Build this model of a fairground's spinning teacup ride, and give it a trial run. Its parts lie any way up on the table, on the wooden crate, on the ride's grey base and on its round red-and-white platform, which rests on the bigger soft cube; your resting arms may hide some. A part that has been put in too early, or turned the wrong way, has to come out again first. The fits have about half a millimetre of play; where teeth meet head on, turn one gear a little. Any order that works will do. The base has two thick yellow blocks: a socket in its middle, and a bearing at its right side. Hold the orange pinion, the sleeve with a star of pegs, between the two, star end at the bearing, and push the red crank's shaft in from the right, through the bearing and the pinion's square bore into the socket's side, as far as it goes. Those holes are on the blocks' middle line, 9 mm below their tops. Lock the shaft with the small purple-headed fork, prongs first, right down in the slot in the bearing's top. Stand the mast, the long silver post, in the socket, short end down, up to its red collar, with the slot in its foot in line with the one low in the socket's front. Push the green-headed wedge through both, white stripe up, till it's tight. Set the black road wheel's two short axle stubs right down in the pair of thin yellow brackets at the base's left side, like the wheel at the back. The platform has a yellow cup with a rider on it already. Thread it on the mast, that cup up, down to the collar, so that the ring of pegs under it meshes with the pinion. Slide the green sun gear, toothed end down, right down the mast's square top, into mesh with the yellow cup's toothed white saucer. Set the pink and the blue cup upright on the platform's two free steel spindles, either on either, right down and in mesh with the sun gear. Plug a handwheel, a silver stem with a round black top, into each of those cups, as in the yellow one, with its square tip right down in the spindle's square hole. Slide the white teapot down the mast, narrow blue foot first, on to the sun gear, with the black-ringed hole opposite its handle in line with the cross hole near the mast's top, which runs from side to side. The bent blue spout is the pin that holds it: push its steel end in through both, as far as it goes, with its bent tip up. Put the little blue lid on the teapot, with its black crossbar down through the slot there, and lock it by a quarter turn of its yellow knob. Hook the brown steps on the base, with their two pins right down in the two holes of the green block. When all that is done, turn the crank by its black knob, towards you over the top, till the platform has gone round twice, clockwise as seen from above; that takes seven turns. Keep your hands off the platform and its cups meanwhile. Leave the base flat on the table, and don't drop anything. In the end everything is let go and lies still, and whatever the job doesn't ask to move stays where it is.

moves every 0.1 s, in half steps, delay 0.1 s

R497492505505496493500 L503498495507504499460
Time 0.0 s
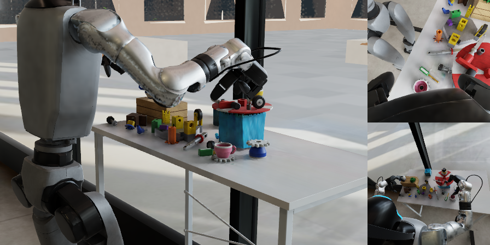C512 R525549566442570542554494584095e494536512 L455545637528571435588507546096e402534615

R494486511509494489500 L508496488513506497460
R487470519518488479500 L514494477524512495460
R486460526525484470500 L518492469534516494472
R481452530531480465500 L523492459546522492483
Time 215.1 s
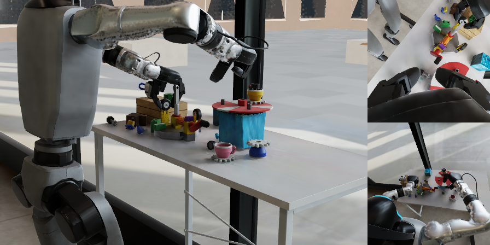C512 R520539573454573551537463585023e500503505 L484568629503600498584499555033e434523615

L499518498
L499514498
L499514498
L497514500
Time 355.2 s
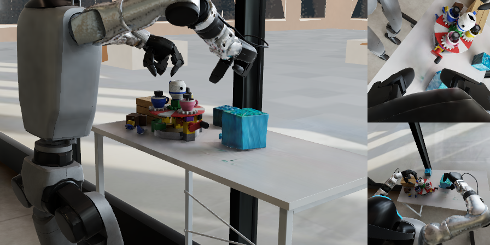C512 R520539573454574550537465586039e500494509 L480542624508568427597512522039e420518622

L417526496509508535500
L402544501517508544500
L395554504524508548500
L383568509535508555500
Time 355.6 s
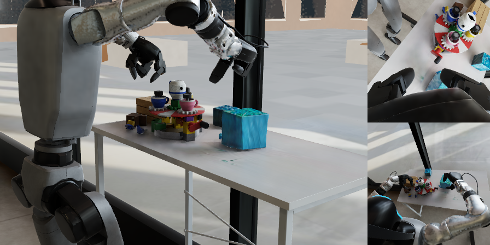C512 R520539573454574550537465586039e500494509 L463547624486573433592534519039e410515623

L376576513542510557500
L371582520553516555500
L372582524560520551500
L394576524565532538500
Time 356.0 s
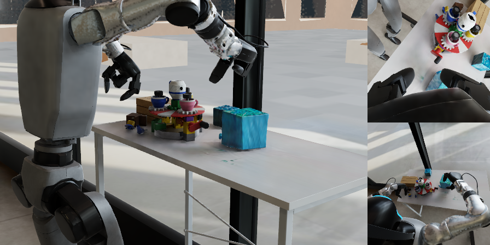C512 R520539573454574550537465586039e500494509 L442560625456579457579557524039e402514623

L411570522566540527500
L445558516560548511500
L468548509555550499500
L499536498545552487500
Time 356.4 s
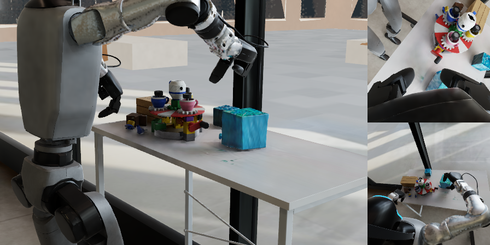C512 R520539573454574550537465586039e500494509 L432570626442581495578557524039e398515621

L515532490537552481500
L527524482528548478500
L531522478523544477500
L533518479518538479500
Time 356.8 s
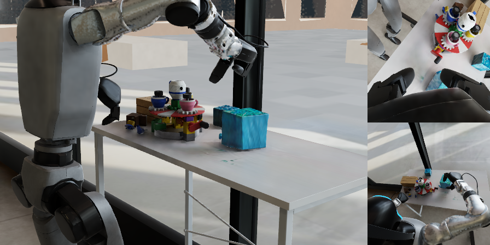C512 R520539573454574550537465586039e500494509 L434575624455585527589544509039e397520620

L531516478516534478500
L531514478513530478500
L530512476511528479500
L530510476510526481500
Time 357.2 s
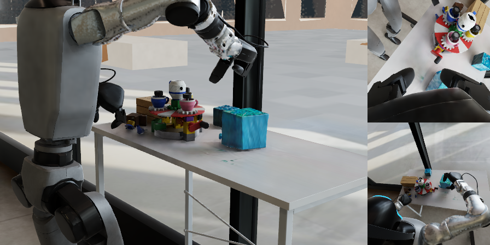C512 R520539573454574550537465586039e500494509 L440578621474587542595531494039e398524619

L528510478508524482500
L527510476507524483500
L527510476507522483500
L529510475507522483500
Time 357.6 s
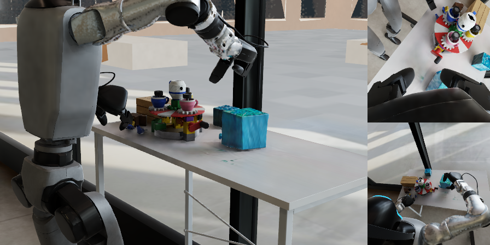C512 R520539573454574550537465586039e500494509 L446580618493587549596519480039e400528618

L530508474505522482500
L530508476505522482500
L530508476505520482500
L531508478504518483500
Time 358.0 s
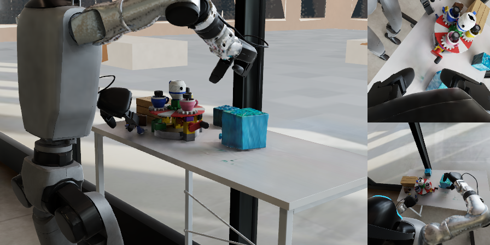C512 R520539573454574550537465586039e500494509 L452581615508586551595510470039e402531616

L533506477504518483500
L531504481505516485500
L532502482505516485500
L519502489504510489500
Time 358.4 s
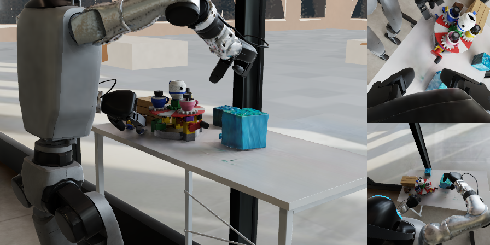C512 R520539573454574550537465586039e500494509 L458582613521583552592501460039e404534615

L508502493500506494500
L499502496
L496504495
L496506495
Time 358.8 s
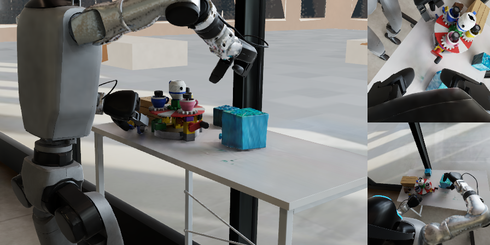C512 R520539573454574550537465586039e500494509 L461581612526581552590498457039e405535614

L496506495
L495506497
L496504495
L497502497
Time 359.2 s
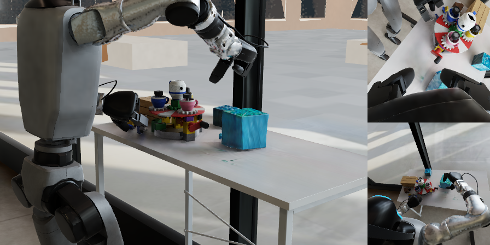C512 R520539573454574550537465586039e500494509 L460582612526581552590498457039e405536614

hold
hold
L504502505
L508504512
L509508519
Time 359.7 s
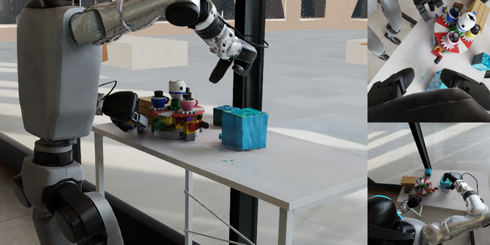C512 R520539573454574550537465586039e500494509 L460582612526582551590498457039e405536614

L513506524
L510502518
L509502516
L509500516
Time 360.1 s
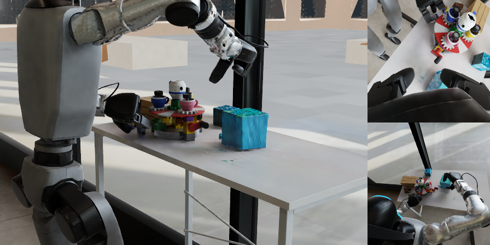C512 R520539573454574550537465586039e500494509 L461584615526582551590498457039e406536614

L511500519
L512500516
L512502516
L508500512
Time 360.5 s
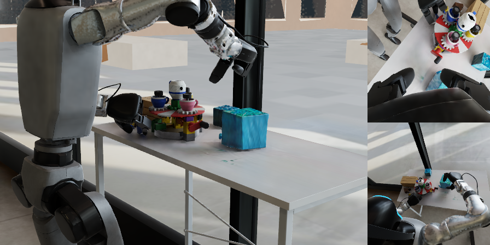C512 R520539573454574550537465586039e500494509 L463584617526582551590498457039e407536614

L506498510
L505496506502498499463
L505496506502498499463
L504496505502498499474
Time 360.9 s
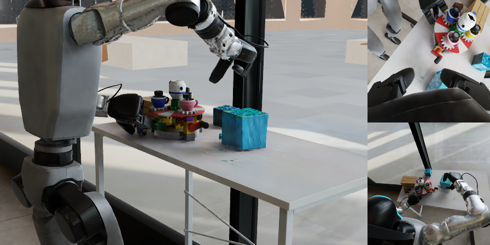C512 R520539573454574550537465586039e500494509 L463585617526582551590498457011e407536614

L502496506502500499493
L504496505502500499493
L503496503502500499494
hold
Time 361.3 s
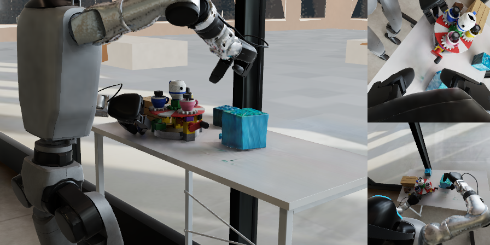C512 R520539573454574550537465586039e500494509 L463584618526581552590498457010e407536614

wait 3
L497494500
L493488498500502500494
L483486493500508500494
L477486489500512500494
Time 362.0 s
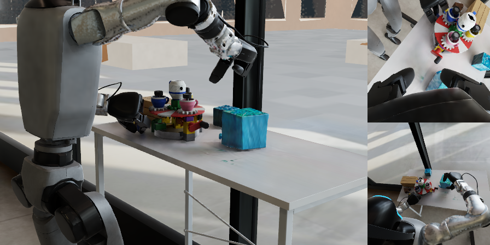C512 R520539573454574550537465586039e500494509 L462583618527581552590498456010e406535615

L469494482500516500494
L466502479498518501494
L471504483498516501494
L476508484498512501494
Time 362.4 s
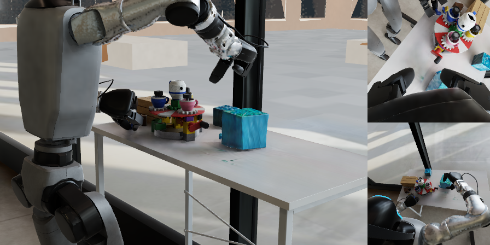C512 R520539573454574550537465586039e500494509 L458581617531581550587498450010e403532616

L478510484497510503494
L478512487498508504494
L481510490500508503494
L484514490500506503494
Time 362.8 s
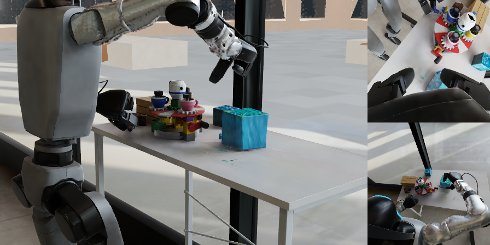C512 R520539573454574550537465586039e500494509 L455582616533581548584498446010e401531616

L485516492498506501494
L489516496
L493516495
L493512495
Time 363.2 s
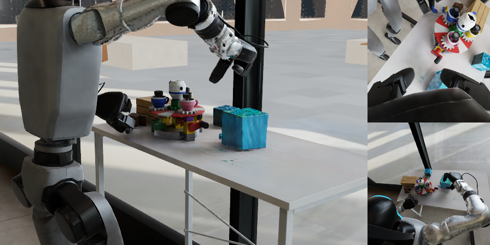C512 R520539573454574550537465586039e500494509 L454583616535581548582498443010e400532616

L492510497
L492508497
L492508497
L492508497
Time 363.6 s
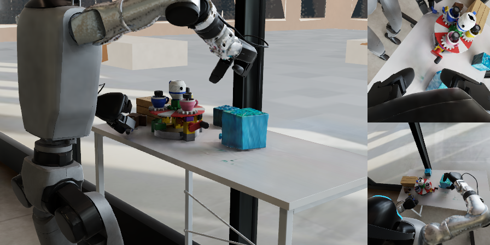C512 R520539573454574550537465586039e500494509 L454584615535581547582497443010e400532615

L495506497
L496504498
hold
hold
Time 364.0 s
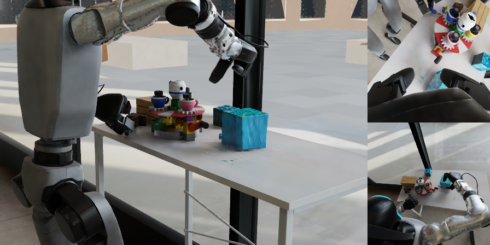C512 R520539573454574550537465586039e500494509 L454584615535581547582498443010e400532615

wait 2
L500500500500500500526
L500500500500500500526
L500500500501500502520
L500500500501500502513
L500500500500500500510
